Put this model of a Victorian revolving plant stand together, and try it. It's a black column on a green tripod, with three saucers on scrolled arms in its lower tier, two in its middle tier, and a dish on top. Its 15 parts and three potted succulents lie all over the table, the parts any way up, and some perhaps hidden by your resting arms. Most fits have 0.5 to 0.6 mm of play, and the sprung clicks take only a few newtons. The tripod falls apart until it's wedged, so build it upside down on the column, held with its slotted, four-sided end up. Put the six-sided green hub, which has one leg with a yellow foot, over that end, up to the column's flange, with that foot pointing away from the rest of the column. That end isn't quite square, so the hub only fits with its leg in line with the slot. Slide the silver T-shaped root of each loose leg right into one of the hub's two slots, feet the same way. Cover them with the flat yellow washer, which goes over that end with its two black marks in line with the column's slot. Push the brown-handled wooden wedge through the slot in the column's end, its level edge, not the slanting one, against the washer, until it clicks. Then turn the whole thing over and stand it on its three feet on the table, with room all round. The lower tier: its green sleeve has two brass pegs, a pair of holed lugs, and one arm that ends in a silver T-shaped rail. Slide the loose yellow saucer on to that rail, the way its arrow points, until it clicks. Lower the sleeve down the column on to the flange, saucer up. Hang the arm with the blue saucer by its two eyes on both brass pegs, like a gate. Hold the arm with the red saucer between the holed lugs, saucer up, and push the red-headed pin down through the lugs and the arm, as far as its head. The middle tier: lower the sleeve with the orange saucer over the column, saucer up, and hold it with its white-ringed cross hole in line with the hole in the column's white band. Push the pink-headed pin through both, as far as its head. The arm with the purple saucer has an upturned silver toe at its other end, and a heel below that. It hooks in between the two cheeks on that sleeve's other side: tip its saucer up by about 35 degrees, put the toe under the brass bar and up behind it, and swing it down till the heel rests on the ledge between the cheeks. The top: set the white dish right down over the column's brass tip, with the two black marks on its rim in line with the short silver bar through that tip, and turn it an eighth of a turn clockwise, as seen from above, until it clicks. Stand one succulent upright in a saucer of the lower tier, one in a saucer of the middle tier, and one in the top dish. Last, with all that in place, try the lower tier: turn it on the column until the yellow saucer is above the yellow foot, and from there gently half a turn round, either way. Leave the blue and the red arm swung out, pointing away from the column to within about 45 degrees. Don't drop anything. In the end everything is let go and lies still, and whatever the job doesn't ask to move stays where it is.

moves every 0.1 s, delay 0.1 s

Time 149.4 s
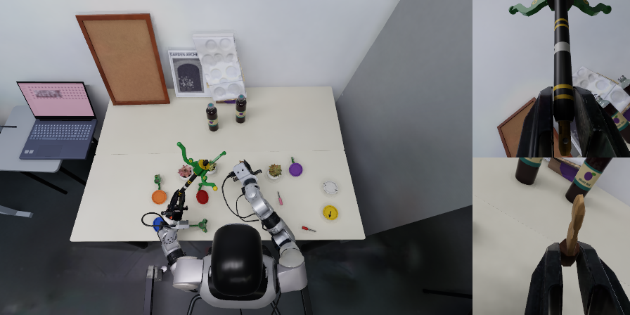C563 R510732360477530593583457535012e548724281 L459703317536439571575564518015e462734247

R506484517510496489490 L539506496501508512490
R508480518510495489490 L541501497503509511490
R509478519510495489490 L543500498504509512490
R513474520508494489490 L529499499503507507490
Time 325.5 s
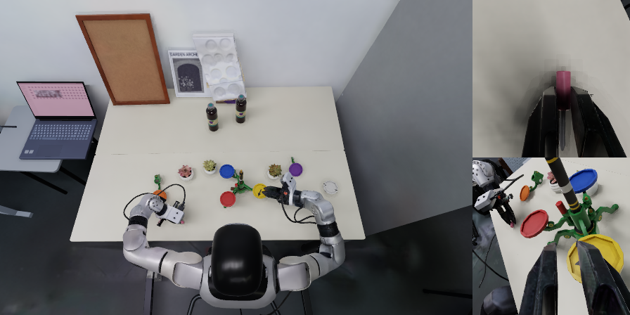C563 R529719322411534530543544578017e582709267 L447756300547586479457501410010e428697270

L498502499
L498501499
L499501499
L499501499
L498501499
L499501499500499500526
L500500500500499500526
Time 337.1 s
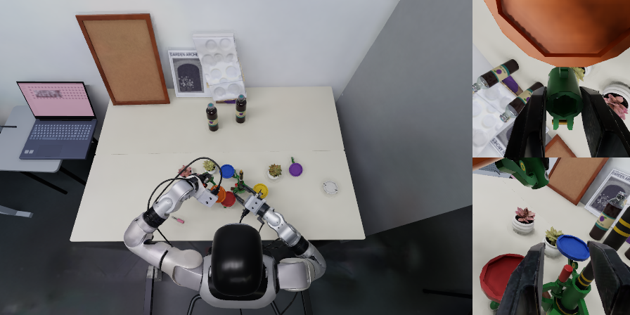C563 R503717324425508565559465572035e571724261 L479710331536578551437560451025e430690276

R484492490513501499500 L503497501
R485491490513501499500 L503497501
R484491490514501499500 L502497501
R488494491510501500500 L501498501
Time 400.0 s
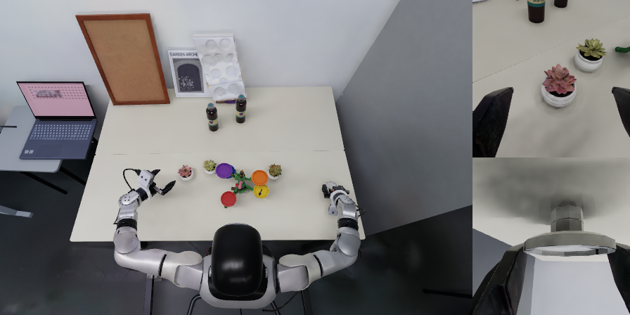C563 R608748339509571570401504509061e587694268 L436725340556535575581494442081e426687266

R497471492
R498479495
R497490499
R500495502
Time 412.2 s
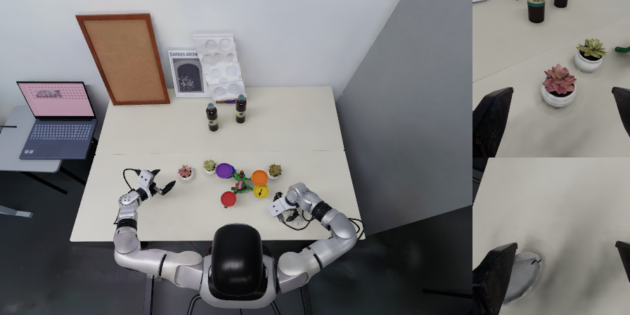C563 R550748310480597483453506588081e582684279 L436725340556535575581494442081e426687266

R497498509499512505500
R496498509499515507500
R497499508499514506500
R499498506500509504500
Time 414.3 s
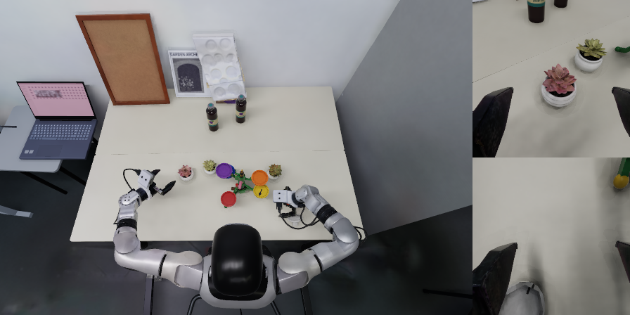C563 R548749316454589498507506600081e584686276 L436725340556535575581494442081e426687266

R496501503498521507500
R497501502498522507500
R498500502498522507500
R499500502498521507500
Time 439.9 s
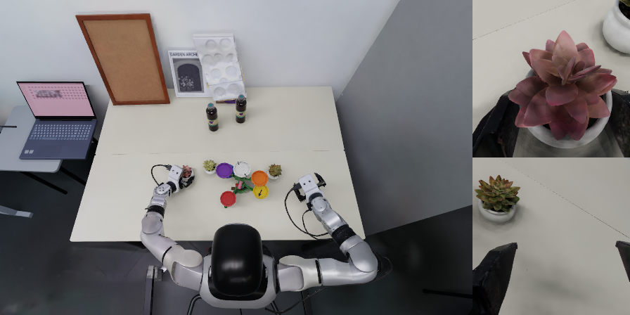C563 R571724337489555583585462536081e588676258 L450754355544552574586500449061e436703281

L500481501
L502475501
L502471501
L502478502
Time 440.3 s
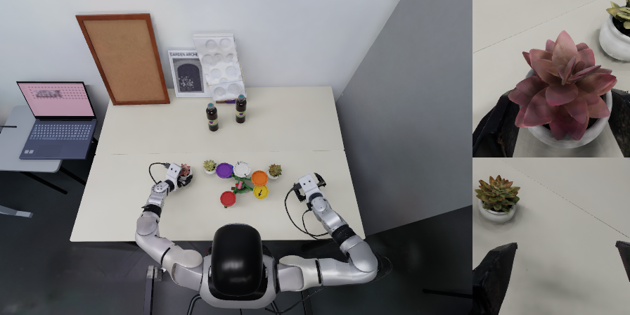C563 R571724337489555583585462536081e588676258 L449748355543553573586502449061e434699280

L505489502
L503494503
L501494503
L501494503
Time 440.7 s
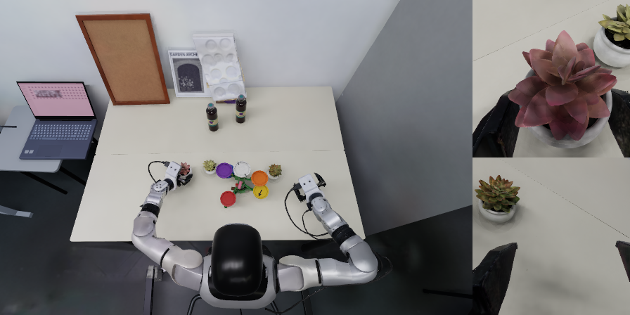C563 R571724337489555583585462536081e588676258 L450745354543553573586501448061e433696279

L501495503
L500497502
L499498501
hold
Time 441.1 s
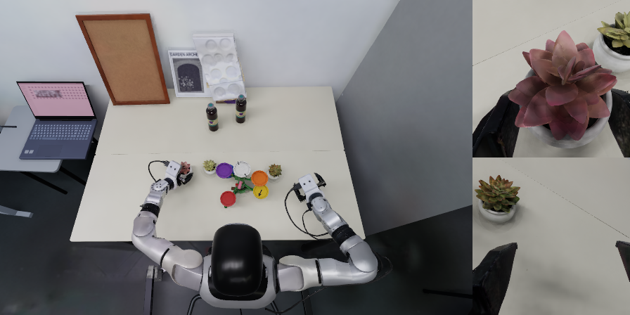C563 R571724337489555583585462536081e588676258 L450744355544552574586500449061e432696279

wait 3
L507497493500504497490
L514495486500507495490
L525491478500512492490
L532490473500516491490
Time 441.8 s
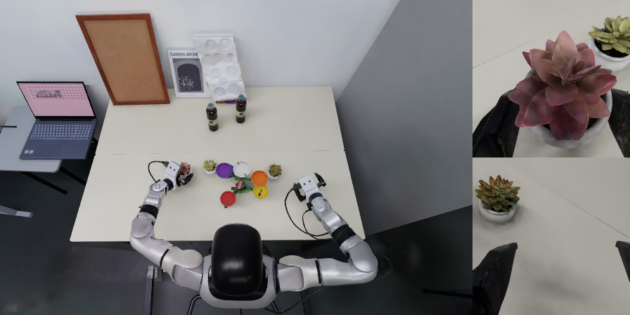C563 R571724337489555583585462536081e588676258 L452742353548550572584498445061e431695278

L528491477500514493490
L528489479500514494490
L531488477500515495490
L531489477499515496490
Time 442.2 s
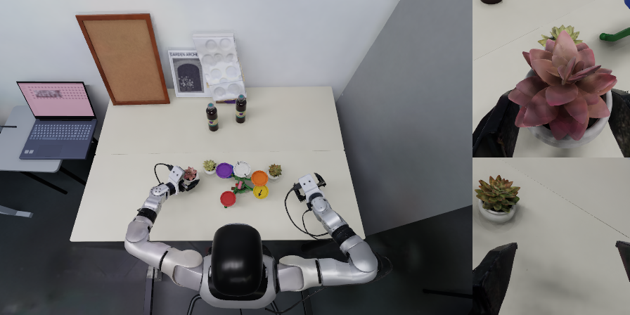C563 R571724337489555583585462536081e588676258 L461737345563545563573492432061e429692274

L532488477500517497490
L533487477500518499490
L531488479500517500490
L531487477500517501490
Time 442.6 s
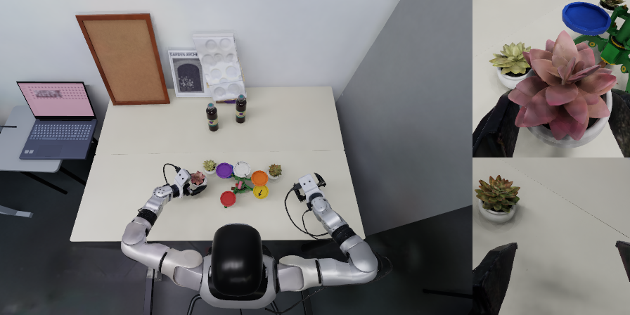C563 R571724337489555583585462536081e588676258 L472731337577541549557490419061e428689273

L531486475500517502490
L529486475501516502490
L531489474501515503490
L531491473501513503490
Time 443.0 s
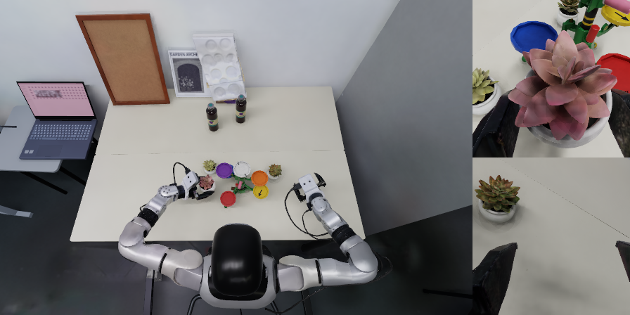C563 R571724337489555583585462536081e588676258 L482725329584542535542492410061e428686272

L529492474501511503490
L523494479501509503490
L521499486501509504490
L519502491502508505490
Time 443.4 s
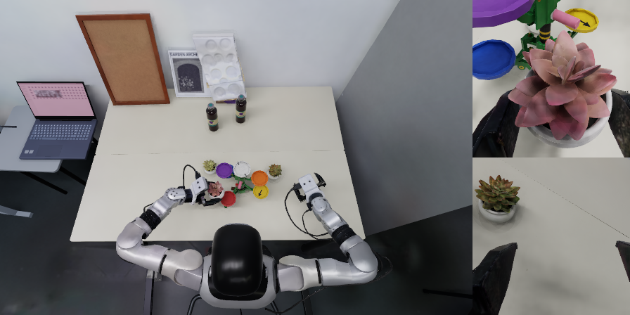C563 R571724337489555583585462536081e588676258 L489722322586543527533494406061e428684271

L517504494502507505490
L514504495501505504490
L512504497501505503490e502508506
L511504497501504503490e502508506
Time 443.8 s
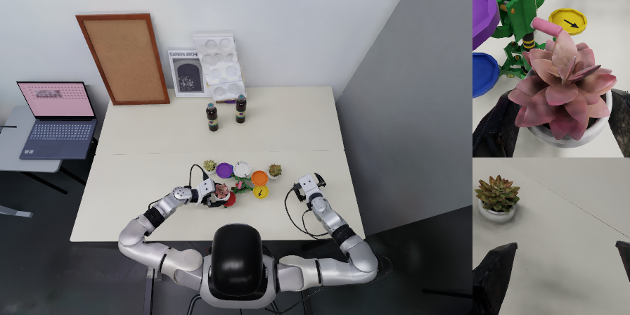C563 R571724337489555583585462536081e588676258 L494723320586546522526498404061e429685273

L510502497502504503490
L509502497501504503490
L509503497501504503490
L506503498501503502490
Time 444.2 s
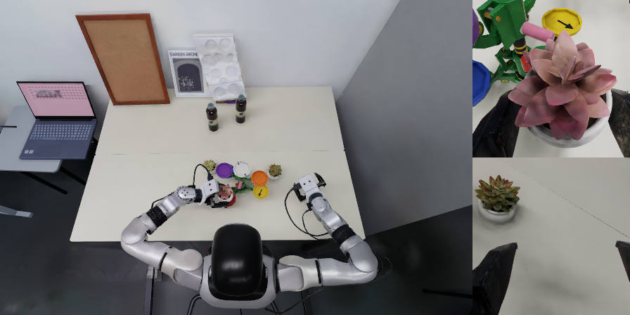C563 R571724337489555583585462536081e588676258 L497723320585548519522499403061e429686275

L503503498
L503502498
L503502498
L503502498
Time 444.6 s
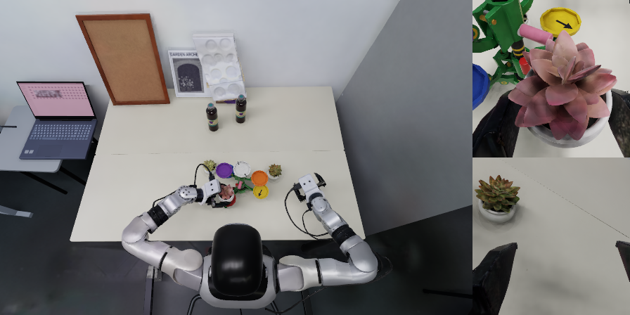C563 R571724337489555583585462536081e588676258 L498723320585549519521500402061e430687276

L502502498
L502501498
hold
hold
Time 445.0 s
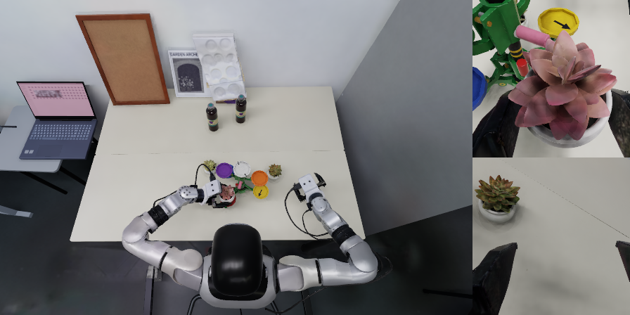C563 R571724337489555583585462536081e588676258 L498723319585549518520501402061e430687276

hold
hold
L500503500
L501506500501500498490
L501508501
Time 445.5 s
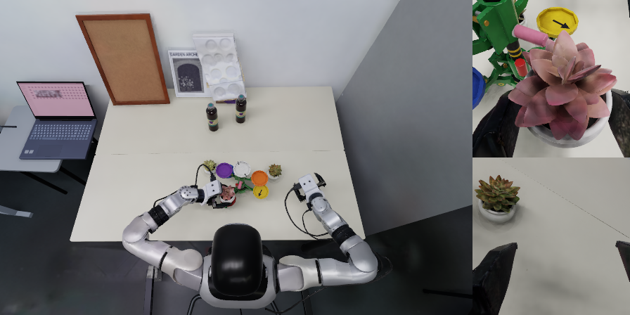C563 R571724337489555583585462536081e588676258 L499724319585549518520500402061e430687276

L501508502503499498490
L500508501503499498490
L500508501502500498490
L500507501
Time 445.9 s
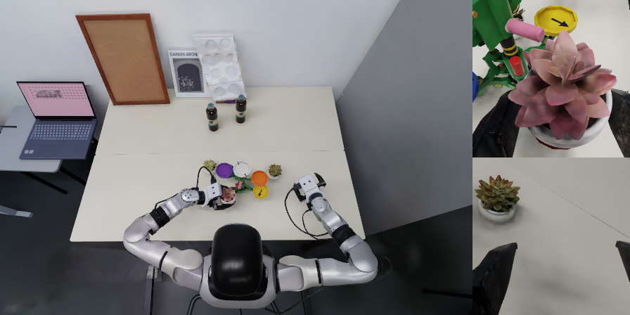C563 R571724337489555583585462536081e588676258 L499726319587546519520502402061e430689276

L500506501
L499506500
L499506500
L499506501
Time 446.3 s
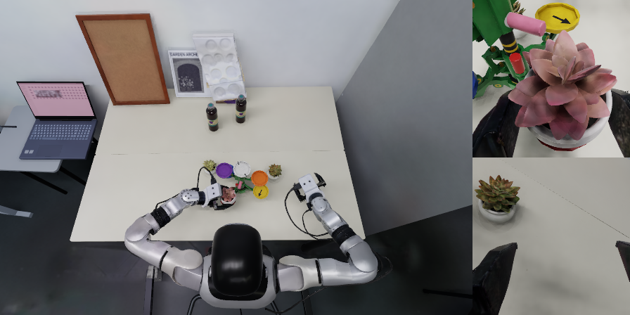C563 R571724337489555583585462536081e588676258 L500728319587545519520503402061e430691276

L499506501
L499505500
L499504500
L499502500
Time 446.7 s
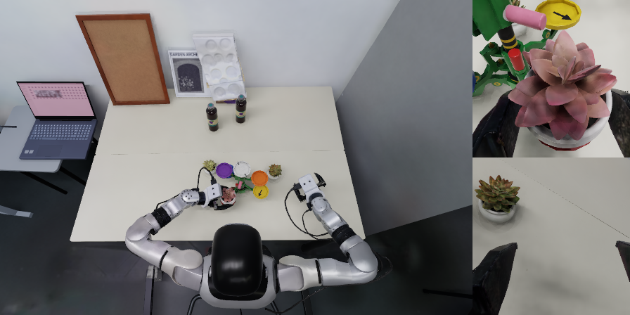C563 R571724337489555583585462536081e588676258 L500729319587545519520503402061e430691277

L499502500
L498502500
L498502500
L498502500
L499502500
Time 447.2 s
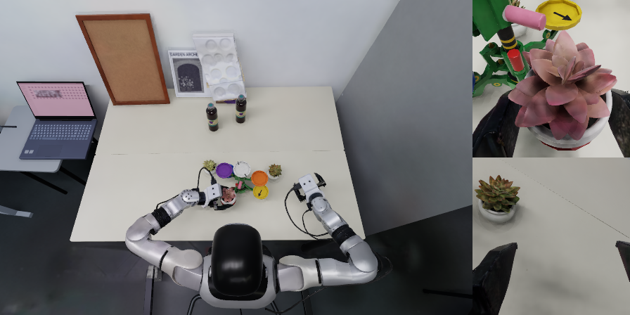C563 R571724337489555583585462536081e588676258 L500730319587545519520503402061e430691277

L499502500
L499502500
hold
L499501500500499500522
L499500500500499500522
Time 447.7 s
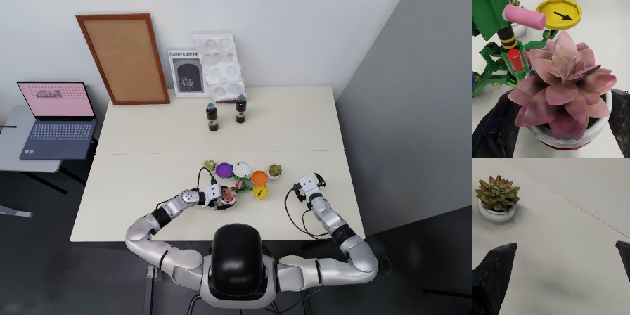C563 R571724337489555583585462536081e588676258 L500730319587545519520503402063e430691277

L499500500500500500518
L501498500
L491493497
L481487495
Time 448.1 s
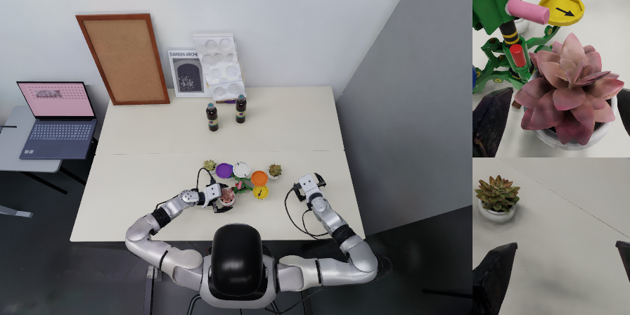C563 R571724337489555583585462536081e588676258 L499730320587546520521503402081e430691276

L474493496500498500500
L473502498498496499500
L474512507497492499500
L473517518497489500500
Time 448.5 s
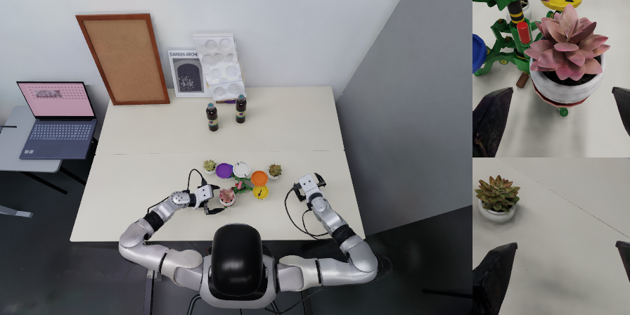C563 R571724337489555583585462536081e588676258 L490730318585548522524502403081e428688272

L475520521497488501500
L480516528498485500500
L482512535498482499500
L487507531498485499500
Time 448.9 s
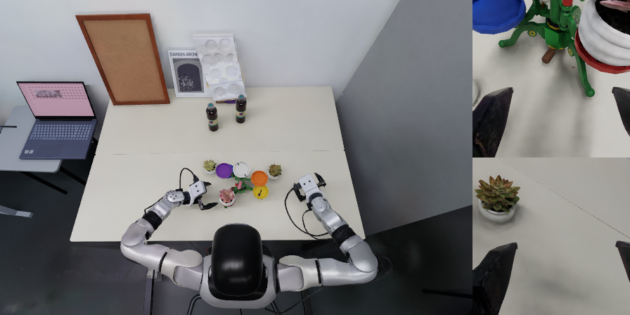C563 R571724337489555583585462536081e588676258 L482737328580549534540500408081e428691273

L487505531499483499500
L487504532500480500500
L486504533500477500500
L484504533501477500500
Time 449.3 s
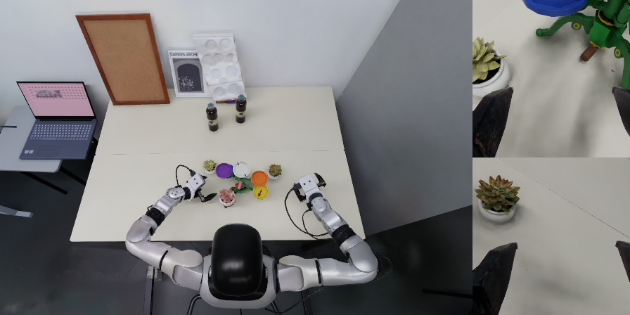C563 R571724337489555583585462536081e588676258 L478741338570551550559499419081e430694276

L483505529501478500500
L482505526501480500500
L484504520501484500500e503510502
L490505516501488500500e504512502
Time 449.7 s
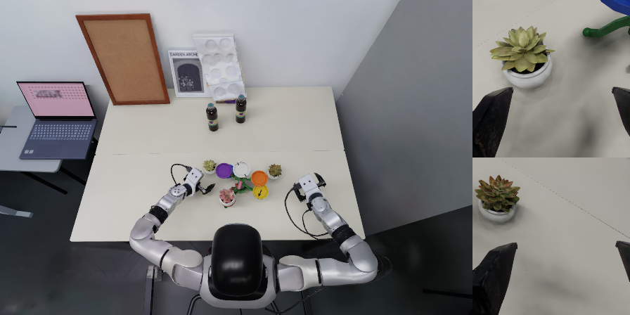C563 R571724337489555583585462536081e588676258 L473744347556552565576500435081e432697278

L494505514501490500500
L495503515502492501500
L497503511501494500500
L497503510501494500500
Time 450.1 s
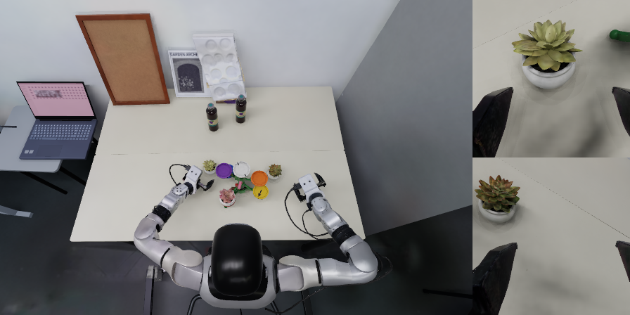C563 R571724337489555583585462536081e588676258 L471747351549552570582500443081e433701279

L498502510502494500500
L499502509502495500500
L498501509501495500500
L498499507501497500500
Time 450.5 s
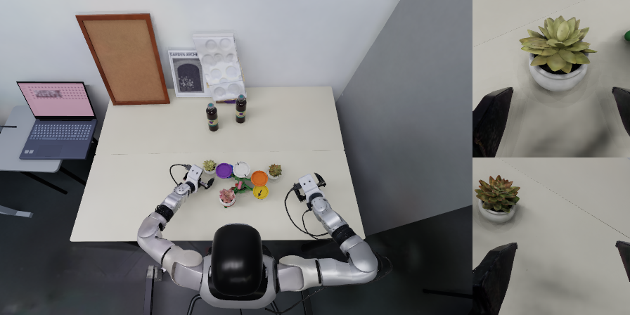C563 R571724337489555583585462536081e588676258 L471749353544552573585501448081e435702280

L500498504
L500495504
L501495504
L501495504
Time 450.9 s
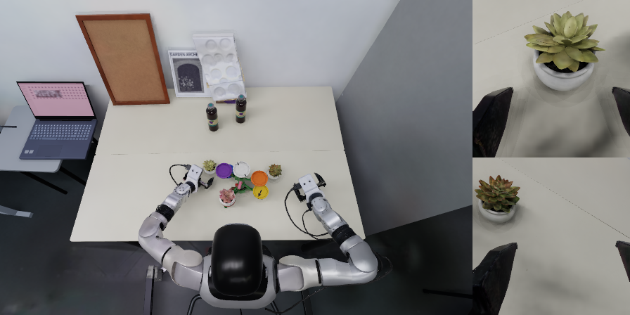C563 R571724337489555583585462536081e588676258 L470750353543553573586501449081e435703280

L502495503
L502496502
L501497502
L501497501
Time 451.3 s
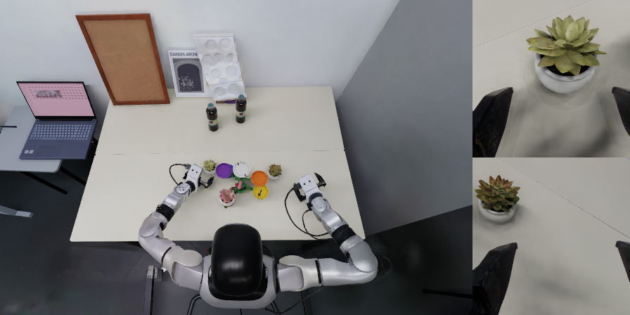C563 R571724337489555583585462536081e588676258 L471749354543552574586501449081e435703280

L501498501
hold
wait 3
L504503504
L507506509
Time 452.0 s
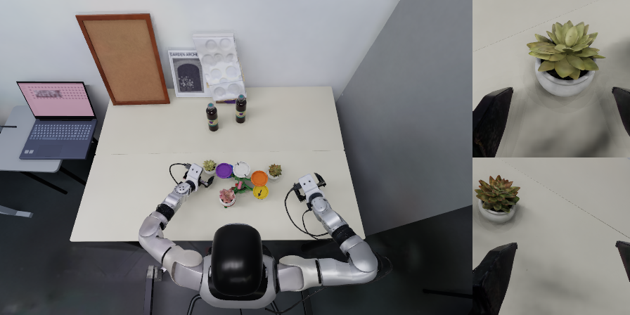C563 R571724337489555583585462536081e588676258 L471748354543551574586501449081e436703281

L507508512
L504511512
L505511510
L502510509
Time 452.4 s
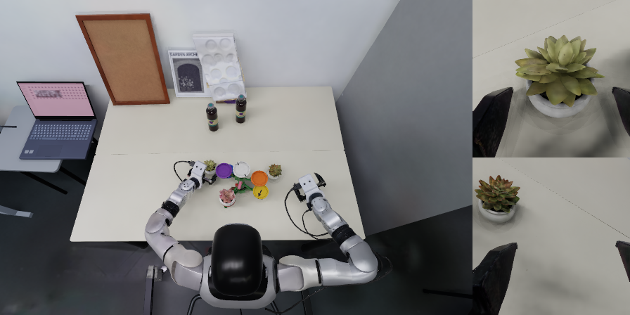C563 R571724337489555583585462536081e588676258 L475750359544550574586500449081e440706284

L500509508
L501508507
L501508507
L501507507
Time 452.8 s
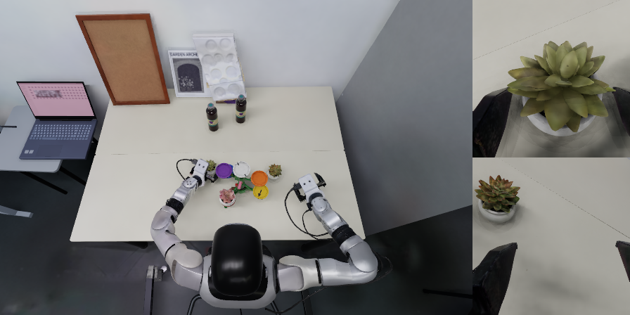C563 R571724337489555583585462536081e588676258 L477752362543551575586500450081e443707287

L500506504
L498504501
L499503499500500501460
L500503499500501501460
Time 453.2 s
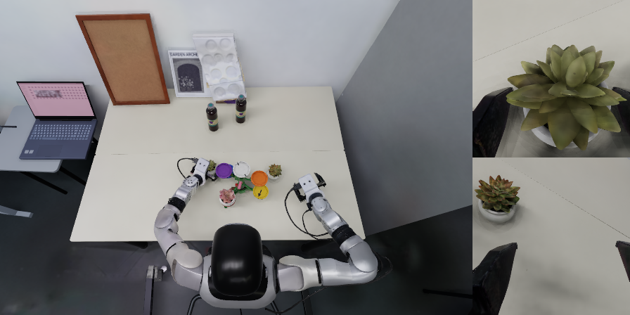C563 R571724337489555583585462536081e588676258 L477753363543551575587500450075e445708288

L500503499500501501460
L500503498500501501460
L500503498499500501460
L500503498499500501460
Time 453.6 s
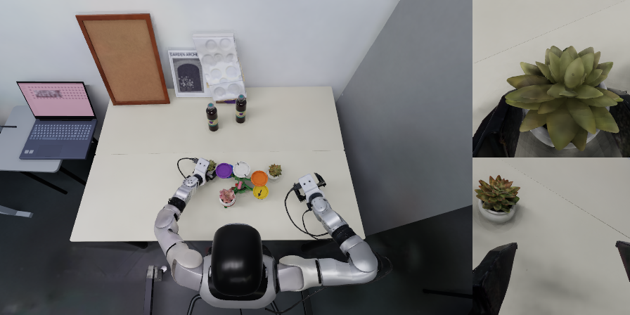C563 R571724337489555583585462536081e588676258 L477753363543550575586501450059e445708288

L500503498
L500503498
L500500498
L499496499
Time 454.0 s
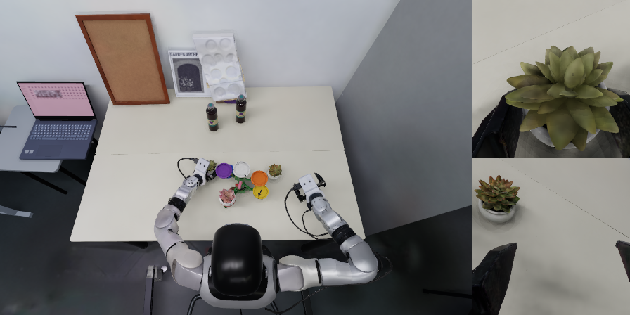C563 R571724337489555583585462536081e588676258 L477753363543550575586501450059e445708288

L500489499
L500482500
L502473502
L504464504502500497490
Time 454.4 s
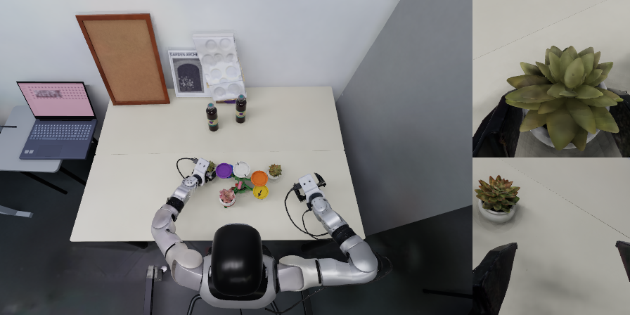C563 R571724337489555583585462536081e588676258 L476752362542554573586502449059e443706287

L504472504503500497490
L504482504503499497490
L503489505503499497490
L501490505502499497490
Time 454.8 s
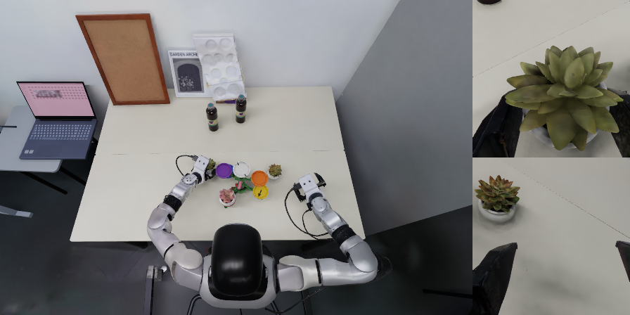C563 R571724337489555583585462536081e588676258 L477746362543554573586502448059e441703287

L501490505502499497490
L500490505502499497490
L500491505502499498490
L500494504
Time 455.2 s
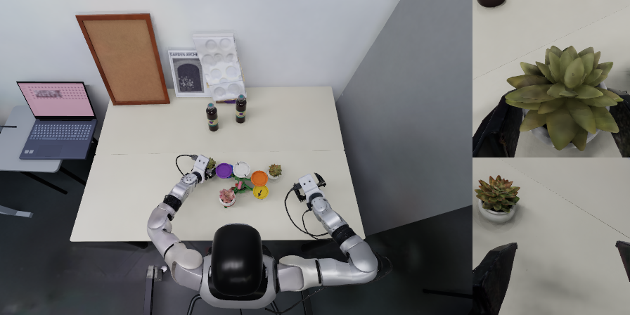C563 R571724337489555583585462536081e588676258 L477745362543553573586501449059e441702287

L499496502
hold
hold
hold
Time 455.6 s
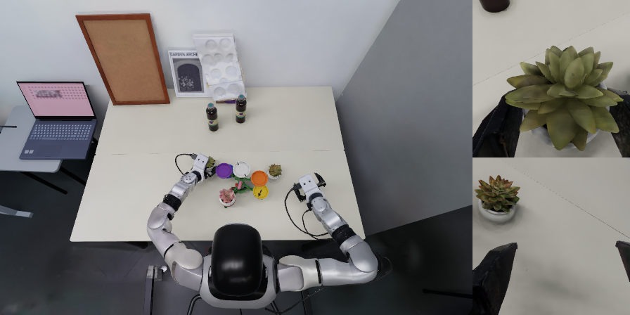C563 R571724337489555583585462536081e588676258 L477744363543552574586501450059e441701287

hold
L502488500501504499490
L503475499501508498490
L505458496502514497490
L507449492501518496490
L509443487501520496490
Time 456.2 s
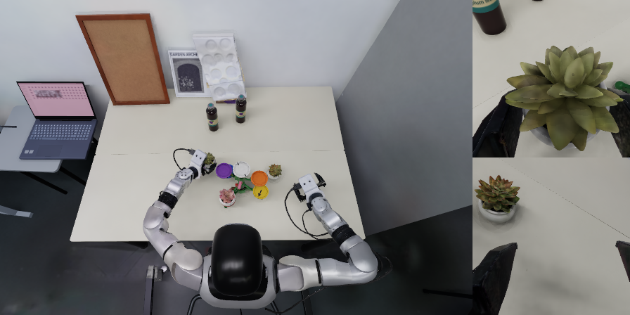C563 R571724337489555583585462536081e588676258 L477733363552548570580501440059e439697287

L509441484501521497490
L511443478502521499490
L513447474502520500490
L521465471499519502490
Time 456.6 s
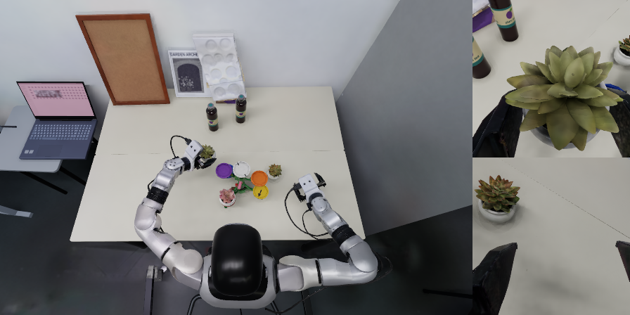C563 R571724337489555583585462536081e588676258 L481707356572543555560501420059e436686286

L525479472498517503490
L525489476497514503490
L515495484498509503490
L513500487498507503490
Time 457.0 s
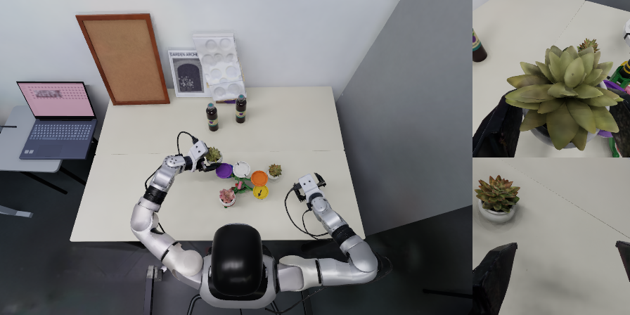C563 R571724337489555583585462536081e588676258 L489700348580545540545500411059e436682285

L512503487499506503490
L512504488499506503490e501505502
L510504490499505502490e501505503
L507503493499504502490
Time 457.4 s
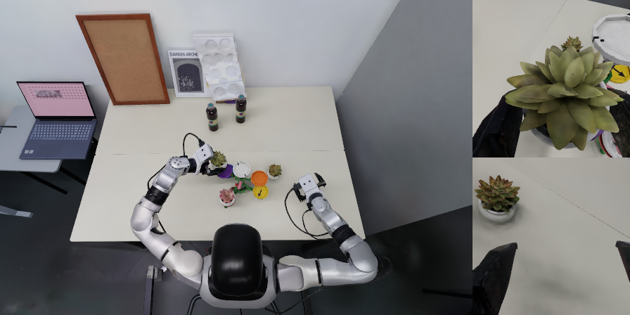C563 R571724337489555583585462536081e588676258 L493700343582547534538501407059e436681286

L507502494499504502490
L506503495499503502490
L507503495499503501490
L506504495499503501490
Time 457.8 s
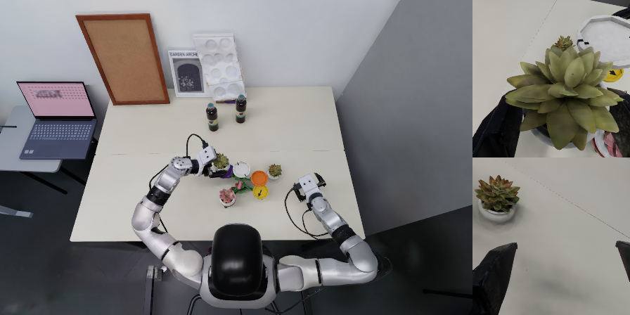C563 R571724337489555583585462536081e588676258 L495700341582548530534501406059e437682286

L505503496
L503503498
L501502499
L500502501
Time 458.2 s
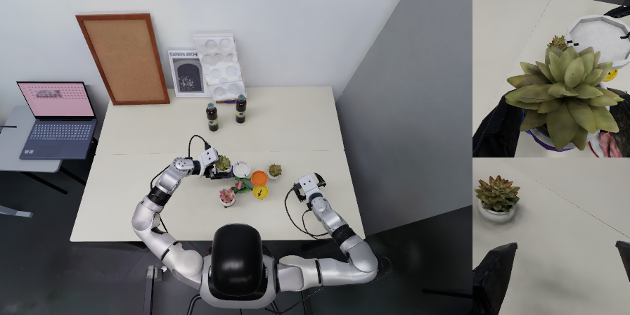C563 R571724337489555583585462536081e588676258 L496701340583548528532501405059e437682286

L500502501
L499502501
L499502501
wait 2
L499504501
L499507501
L499507501
L499507501
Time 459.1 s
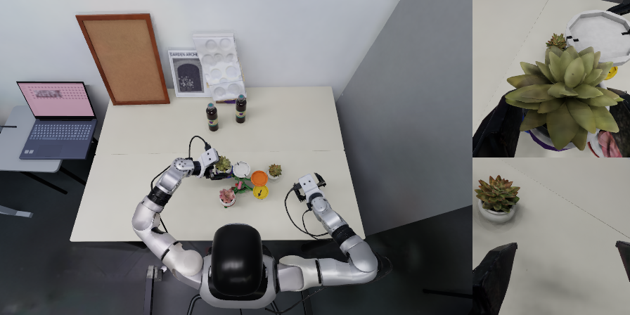C563 R571724337489555583585462536081e588676258 L496702339583549527531500405059e437683286

L498508501500501499490
L499507501
L499507501
L499508501
